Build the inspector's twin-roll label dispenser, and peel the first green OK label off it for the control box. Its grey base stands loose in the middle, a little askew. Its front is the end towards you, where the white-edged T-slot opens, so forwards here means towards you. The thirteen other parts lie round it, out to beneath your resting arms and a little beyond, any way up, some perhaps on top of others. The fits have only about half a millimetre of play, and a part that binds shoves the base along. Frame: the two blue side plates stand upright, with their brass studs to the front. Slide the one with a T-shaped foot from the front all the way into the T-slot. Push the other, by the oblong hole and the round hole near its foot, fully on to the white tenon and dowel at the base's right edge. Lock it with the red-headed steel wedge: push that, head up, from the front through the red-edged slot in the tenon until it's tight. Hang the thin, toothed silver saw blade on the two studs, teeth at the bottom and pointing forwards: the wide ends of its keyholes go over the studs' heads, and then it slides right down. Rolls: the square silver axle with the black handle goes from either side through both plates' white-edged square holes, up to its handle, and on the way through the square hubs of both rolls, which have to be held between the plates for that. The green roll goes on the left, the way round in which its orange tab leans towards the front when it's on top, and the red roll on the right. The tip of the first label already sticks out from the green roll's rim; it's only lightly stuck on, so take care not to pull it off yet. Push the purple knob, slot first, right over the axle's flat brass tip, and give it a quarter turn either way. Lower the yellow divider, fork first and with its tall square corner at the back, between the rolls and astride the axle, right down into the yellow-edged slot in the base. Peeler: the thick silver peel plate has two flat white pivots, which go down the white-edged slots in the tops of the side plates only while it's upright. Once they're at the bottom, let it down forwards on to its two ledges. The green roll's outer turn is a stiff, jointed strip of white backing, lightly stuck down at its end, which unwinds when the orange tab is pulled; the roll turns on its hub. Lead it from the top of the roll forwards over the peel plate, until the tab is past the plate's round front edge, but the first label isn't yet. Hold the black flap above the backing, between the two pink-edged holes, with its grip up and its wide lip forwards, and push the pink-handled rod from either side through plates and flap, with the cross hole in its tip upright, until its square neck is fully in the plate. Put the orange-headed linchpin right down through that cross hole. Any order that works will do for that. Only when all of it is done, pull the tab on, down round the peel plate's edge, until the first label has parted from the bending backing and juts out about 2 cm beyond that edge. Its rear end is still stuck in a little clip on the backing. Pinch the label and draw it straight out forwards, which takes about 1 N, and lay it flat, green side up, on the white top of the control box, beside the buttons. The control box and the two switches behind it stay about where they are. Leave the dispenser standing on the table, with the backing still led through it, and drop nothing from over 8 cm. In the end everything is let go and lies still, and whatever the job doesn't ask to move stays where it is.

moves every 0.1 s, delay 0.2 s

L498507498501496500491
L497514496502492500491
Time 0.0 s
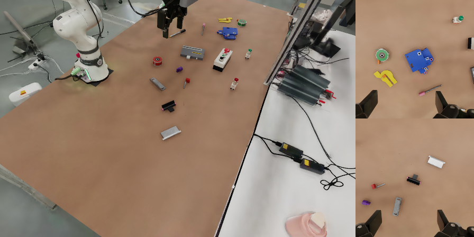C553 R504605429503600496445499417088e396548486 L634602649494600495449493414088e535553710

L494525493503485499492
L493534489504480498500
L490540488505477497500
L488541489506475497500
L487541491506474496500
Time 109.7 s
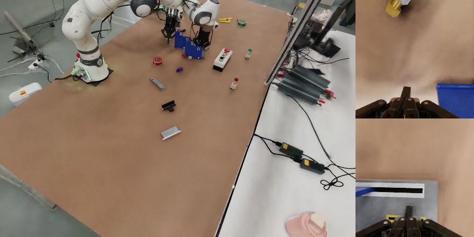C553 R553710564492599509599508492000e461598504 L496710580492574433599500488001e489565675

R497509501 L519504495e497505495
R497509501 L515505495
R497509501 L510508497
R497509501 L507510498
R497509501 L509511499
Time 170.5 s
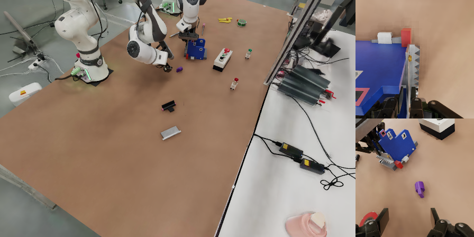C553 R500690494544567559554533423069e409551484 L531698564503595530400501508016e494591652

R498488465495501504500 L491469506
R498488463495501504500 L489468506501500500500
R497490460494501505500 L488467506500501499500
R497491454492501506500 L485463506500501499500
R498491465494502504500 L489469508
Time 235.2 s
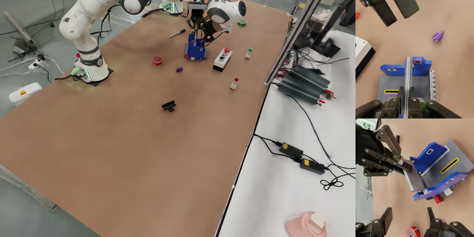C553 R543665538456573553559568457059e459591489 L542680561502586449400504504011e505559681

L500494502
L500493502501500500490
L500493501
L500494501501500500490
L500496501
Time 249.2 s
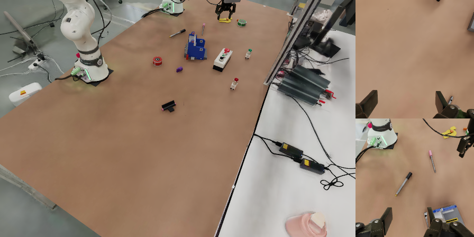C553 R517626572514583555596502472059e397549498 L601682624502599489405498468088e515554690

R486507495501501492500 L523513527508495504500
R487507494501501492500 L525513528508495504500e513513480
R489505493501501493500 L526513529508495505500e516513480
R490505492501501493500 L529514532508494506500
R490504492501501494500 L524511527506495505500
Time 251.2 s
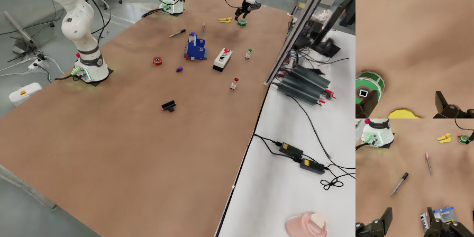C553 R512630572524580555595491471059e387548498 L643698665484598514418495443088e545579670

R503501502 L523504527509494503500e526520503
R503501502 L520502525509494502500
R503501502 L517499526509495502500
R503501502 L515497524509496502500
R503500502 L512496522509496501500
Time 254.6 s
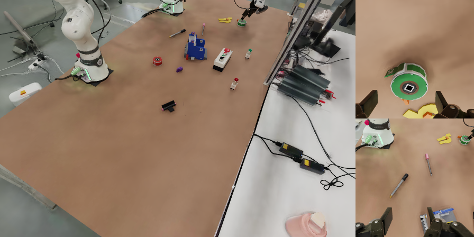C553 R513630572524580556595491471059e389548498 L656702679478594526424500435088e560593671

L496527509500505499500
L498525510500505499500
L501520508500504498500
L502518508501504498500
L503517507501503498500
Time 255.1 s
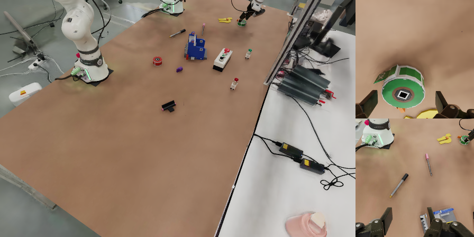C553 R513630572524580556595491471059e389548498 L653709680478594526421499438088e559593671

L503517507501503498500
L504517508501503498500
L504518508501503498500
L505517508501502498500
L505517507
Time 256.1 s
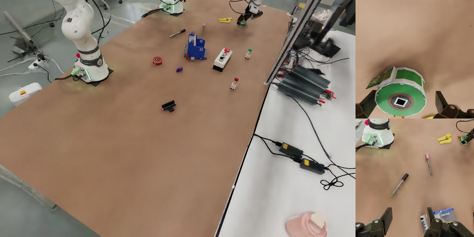C553 R513630572524580556595491471059e389548498 L652713681478594527421499439088e559594670

L506511504
L505510504
L503508502
L502504500
hold
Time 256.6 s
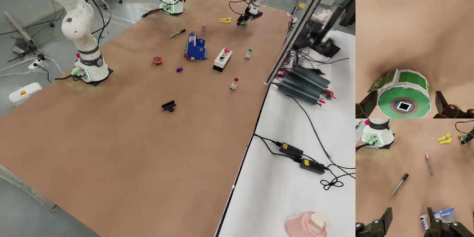C553 R513630572524580555595491471059e389548498 L653716683480594529420501440088e559595670

L501498499
L501497499
L501497499
L500498499
L499498499
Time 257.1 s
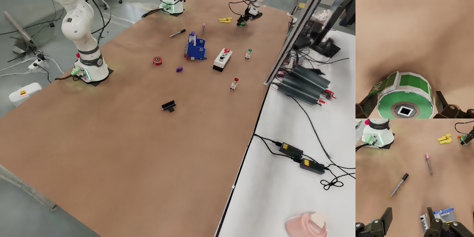C553 R513630572524580555595491471059e388548498 L654716683480594528420501440088e559596669

L499499499
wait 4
L499500500500500501460
L499500500500500501460
L499500500500500501460
L499500500500500501460
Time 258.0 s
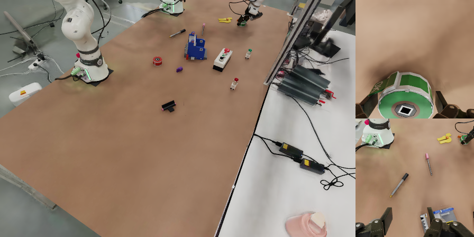C553 R513630572524580555595491471059e388548498 L654716682481594528420501440070e559596669

L499500500500500500460
L500500500500500500460
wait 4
L500493500
L500485500
L500473500
L500462500
L498456498
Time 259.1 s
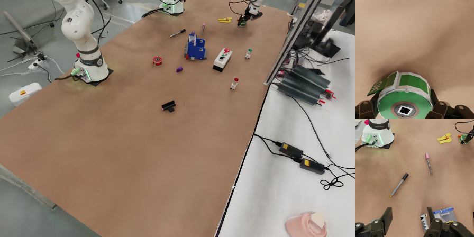C553 R513630572524580555595491471059e388548498 L654715683480594528420501440070e559595669

L497454498
L496465499
L495476502e495480510
L495486504e497486508
L495492505
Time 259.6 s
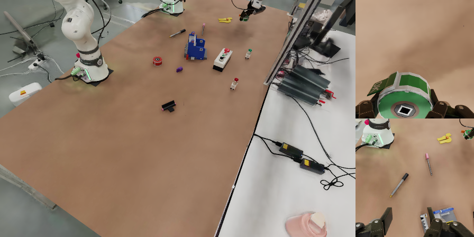C553 R513630572524580555595491471059e388548498 L655703681481595526420501440070e557591670

L494494504
L494495504
L495495502
L496495500
L498496499
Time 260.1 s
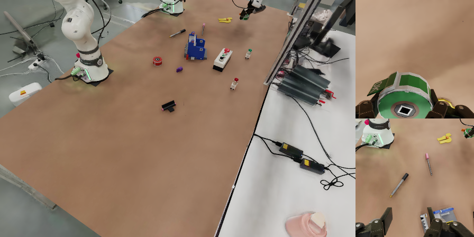C553 R513630572524580555595491471059e388548498 L654702683480594529419501441070e556589671

L500498500
hold
L502502501
L503503500
L503502500
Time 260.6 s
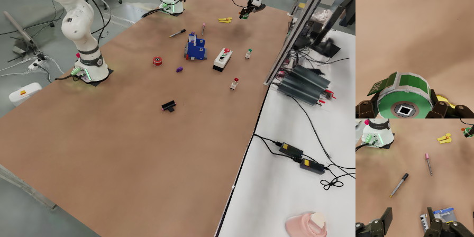C553 R513630572524580555595491471059e388548498 L653700683480594527420500440070e556587672

L503502500
L503501501
L503501501
L502501501
L502501501
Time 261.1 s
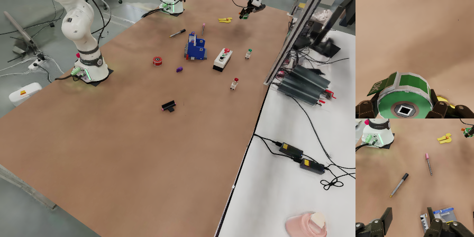C553 R513630572524580555595491471059e388548498 L653701682480594527420500440070e556587672

L501501501
R500501500 L492498495501497502490
R501501499 L483495488501493503490
R501501499 L471490480502488506490
L462486473502486508490
L461482470501485508490
L460479468501485508490
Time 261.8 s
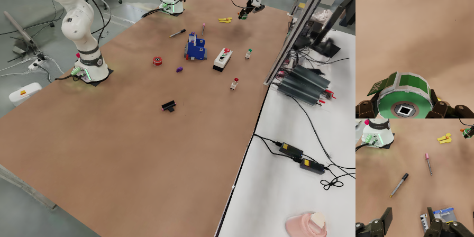C553 R513630572524580555595491471059e388548498 L646700679473592528427500431070e554587671

L459478468501484508490
L458477467500483508490
L457478466500483508490e492488504
L457478465500483509490e493488504
L456479463500483509490
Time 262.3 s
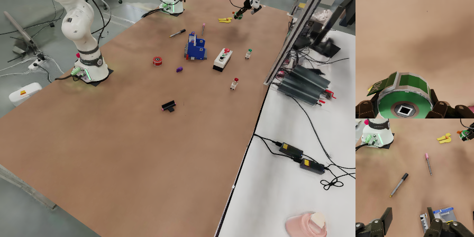C553 R513630572524580555595491471059e388548498 L632694669461588528442500419070e551585670

L456478463501483510490
L456479462501483510490
L456479462502483510490
L456479462502484509490
L456479461503484510490
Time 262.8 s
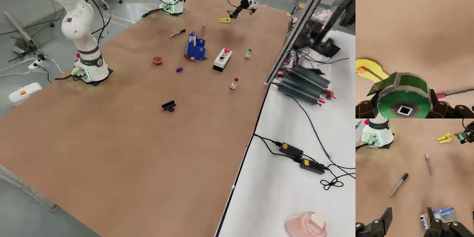C553 R513630572524580555595491471059e388548498 L617689660447581524459501409070e549583669

L456478461503484510490
L456478461503484510490e497494503
L456478462504485510490e498493504
L456477462504485511490
L456475462504485511490
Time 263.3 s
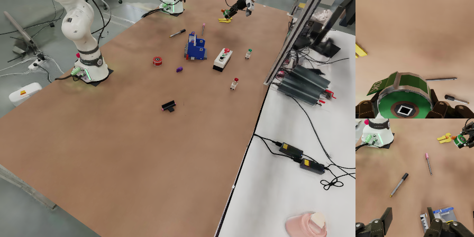C553 R513630572524580555595491471059e388548498 L604684650437575522475507404070e547582668

L457475463504485511490
L457475464505486511490
L456475463506486512490
L455475463506487512490
L456476463506487512490
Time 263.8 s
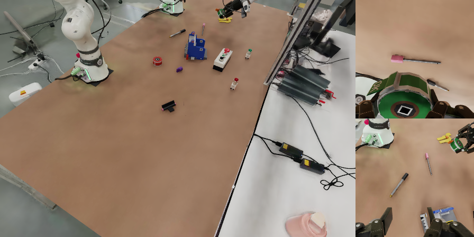C553 R513630572524580555595492471059e388548498 L590679640426565518490516402070e545582668

L457476463507488511490
L457475464508488512490
L457475464508489512490e497497501
L457475464508489512490e498497501
L457474464508489512490
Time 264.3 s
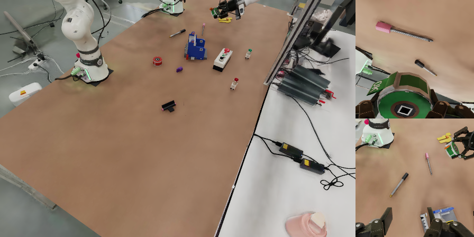C553 R513630572524580555595492471059e389548498 L575673629417554515502530404070e543582667

L457472465508489513490
L458471466509489513490
L457471467509490513490
L457472467509490513490
L456473467509491514490
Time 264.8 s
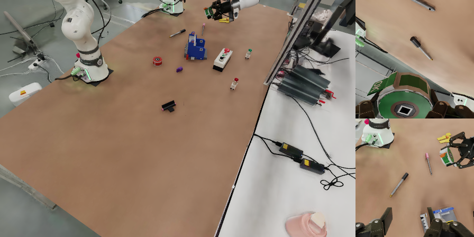C553 R513630572524580555595491471059e389548498 L560668618410541512509545411070e542582665

L455474468510491514490
L456475469510492514490
L456475469511492514490
L457475469511492514490e496499499
L458475469511493515490e497499499
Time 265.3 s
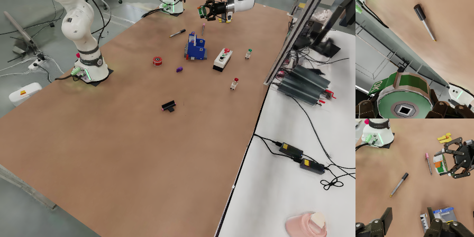C553 R513630572524580555595491471059e389548498 L545662607405528509510560421070e539583663

L458474469511493515490
L459472469511493515490
L465473473509493514490
R500499501 L465473474509494514490
L465473474510495514490
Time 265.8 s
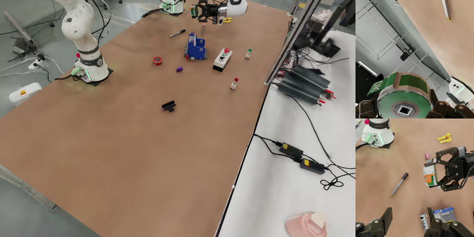C553 R513630572524580555595491471059e389548498 L530657597401514507506574433070e537583662

L471476478508496513490
L474478479507496512490
L477480481506496511490
L480481482505496511490
L483483483504497510490
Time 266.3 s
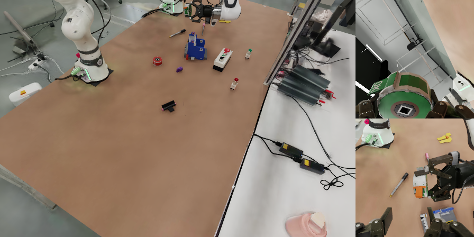C553 R513630572524580555595491471059e389548498 L519652590400504506500583444070e534583661

L486484485503497510490
L488486486502497509490
L490487487501497508490
L493488489501497507490
L493489489501497507490
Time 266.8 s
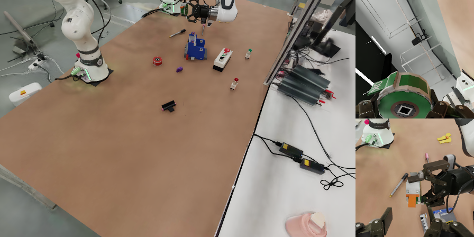C553 R513630572524580555595491471059e389548498 L514649586400498505496586449070e533584660

L493489488501497507490
L492488487501497508490
L494489488500497507490
L496491490499497506490
L498492491498497506490
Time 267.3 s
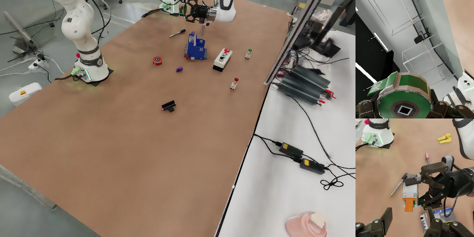C553 R513630572524580555595491471059e389548498 L512648585400495504494588453070e532584660

L500492492498497506490
L500492492498497506490
L500492492498497506490
L500493494498498505490
L500495496499499503490
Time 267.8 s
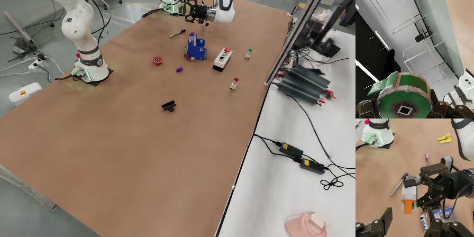C553 R513630572524580555595491471059e389548498 L511647583400492503492587452070e532584659

L501497498
L501498499
hold
hold
hold
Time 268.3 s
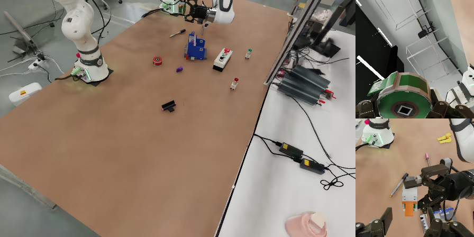C553 R513630572524580555595491472059e389548499 L511646583401490502490587451070e532585659

R502507504
R503513508501500501500
R505518512
R506522514
R507521514
R507518513
R506511510
R506508509
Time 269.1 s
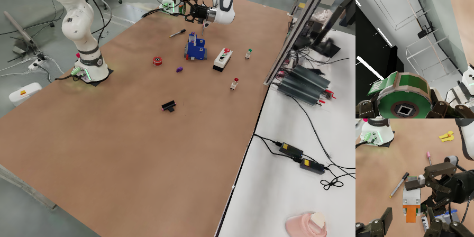C553 R513637576523580555596492472059e393548499 L511646582400490502491587451070e532585659

R506506508
R505505507
R505506508
R505507508
R505505507
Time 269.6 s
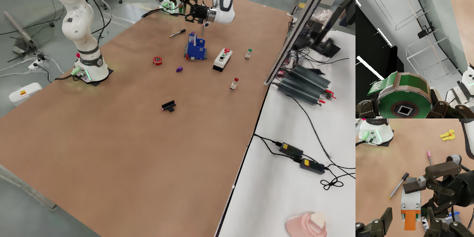C553 R515640578523580555596492472059e397549500 L511646582400490502491587451070e532585659

R504505506
R504504506
R504503505
R503502504
R503501503
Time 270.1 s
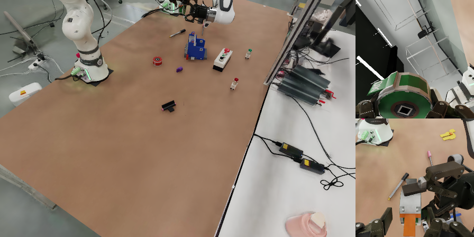C553 R515642580523580555596492472059e399549500 L511646582400490502491587451070e532585659

R503500502
R503499502
R503499502
R502500502
R502501501
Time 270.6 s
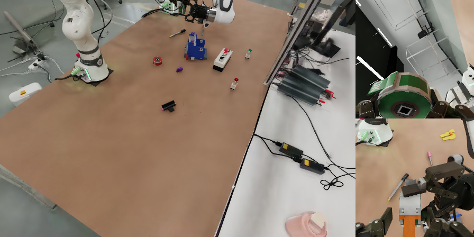C553 R515642580523580555595493471059e399549500 L511646582400490502491587451070e532585659

hold
hold
hold
hold
hold
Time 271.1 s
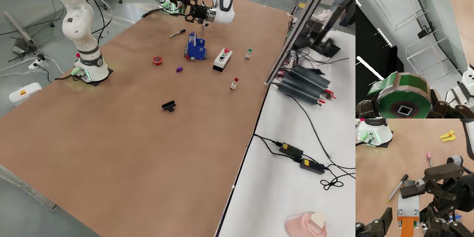C553 R516642580523580556596492471059e400549500 L511646582400490502491587451070e532585659

R499499500500500500460
R499499500500500500460
R499500500500500500460
R499500500500500500460
R500499499500500500465
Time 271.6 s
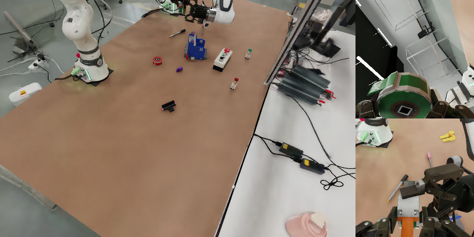C553 R516642581523580556596493472035e400549500 L511646583400490502491587451070e532585659

R500499499500500500465
R500499499500500500465
hold
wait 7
L499500500500500500514
L499500500500500500514
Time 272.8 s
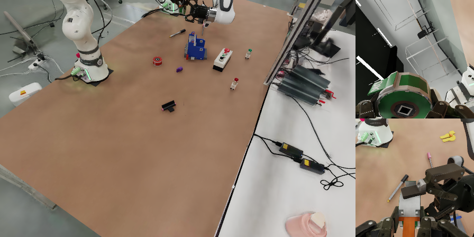C553 R516642581523580556596493472034e400549500 L511646583400490502491587451070e532585659

L499500500500500500514
L499500500500500500510
hold
L504501500
L505501500
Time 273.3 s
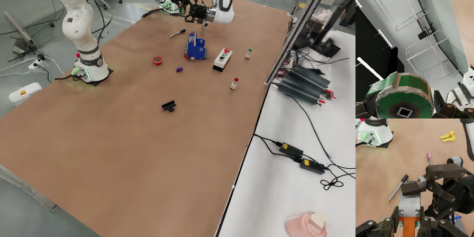C553 R516642581523579556596493472034e400549500 L510646582401490503490587451083e532585659

L505501500
L504501500
L502501500
hold
L508502500
L516503500
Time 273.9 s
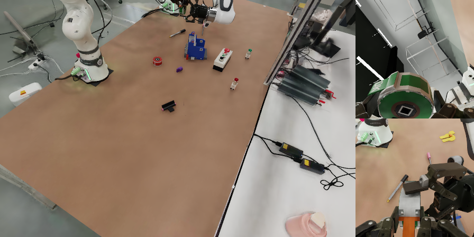C553 R516642581523579556596492472034e400549500 L512646583400490502491587451083e533585659

L526504500
L531505500
L530504500
L524504500
L518503500500503500500
